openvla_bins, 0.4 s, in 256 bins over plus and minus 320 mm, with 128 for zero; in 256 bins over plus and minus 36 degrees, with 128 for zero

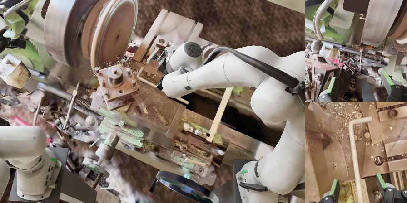R 48 -98 1320, -28 26 92, 49 -79 37, 75. L -517 -204 1022, 0 -6 100, 100 5 0, 87. Camera 1255, 2 -42 -91

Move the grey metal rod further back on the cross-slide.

124 133 141 127 127 127 141 128 128 128 128 128 128 254
